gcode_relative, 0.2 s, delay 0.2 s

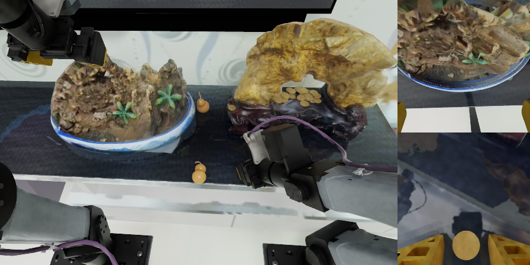R 227 -108 13, 55 31 -77, 49 -87 -1, 34. L 278 273 298, 45 -1 -89, -2 -100 0, 93. Camera -84 -4 546, 62 6 -78, 7 -100 -3

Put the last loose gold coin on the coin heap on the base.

T1 G91 G1 X0.8 Y0.6 Z0.0 A-0.2 B0.1 C0.1 S27.4
T2 G91 G1 X12.4 Y-11.6 Z16.7 A1.4 B-4.7 C-0.7 S85.9
